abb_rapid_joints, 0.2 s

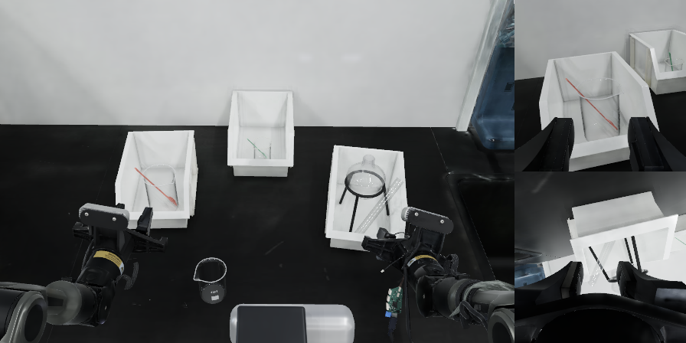R joints 6 104 -47 6 -24 14, 465 -245 101, 89 8 -45, 5 96 26, 33. L joints -7 107 -43 2 -51 2, 479 237 148, 99 -14 -10, -15 -99 -8, 33. Camera -193 -2 843, 75 1 -66, 2 -100 0
T_ROB_R: MoveAbsJ [6.4,103.8,-46.7,6.2,-23.8,13.6], vmax, fine, tool0;
T_ROB_R: g_MoveTo 33.2;
T_ROB_L: MoveAbsJ [-6.6,106.9,-43.3,2.5,-51.3,1.5], vmax, fine, tool0;
T_ROB_L: g_MoveTo 32.8;

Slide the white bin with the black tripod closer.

T_ROB_R: MoveAbsJ [6.8,102.3,-52.3,7.2,-13.1,17.4], vmax, fine, tool0;
T_ROB_R: g_MoveTo 33.4;
T_ROB_L: MoveAbsJ [-11.3,103.2,-40.9,0.6,-50.1,4.7], vmax, fine, tool0;
T_ROB_L: g_MoveTo 40.0;
